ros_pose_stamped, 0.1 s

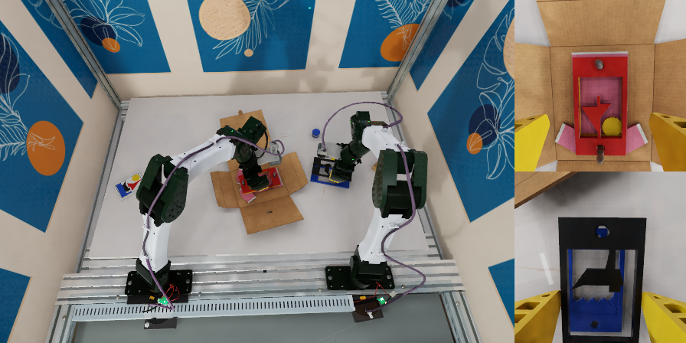R 364 -272 53, 9 33 -94, 97 -24 0, 71. L 341 -7 75, 9 -33 -94, -97 -25 -1, 92. Camera -170 -9 956, 50 1 -86, -2 -100 -2
right_pose: {position: {x: 0.3639, y: -0.2719, z: 0.0528}, orientation: {x: -0.775, y: -0.608, z: -0.138, w: 0.105}}
right_gripper: {position: 0.0712}
left_pose: {position: {x: 0.3407, y: -0.0073, z: 0.0751}, orientation: {x: 0.779, y: -0.603, z: 0.139, w: 0.103}}
left_gripper: {position: 0.0921}

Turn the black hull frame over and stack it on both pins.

right_pose: {position: {x: 0.3575, y: -0.2714, z: 0.0658}, orientation: {x: -0.776, y: -0.607, z: -0.131, w: 0.111}}
right_gripper: {position: 0.0604}
left_gripper: {position: 0.0930}
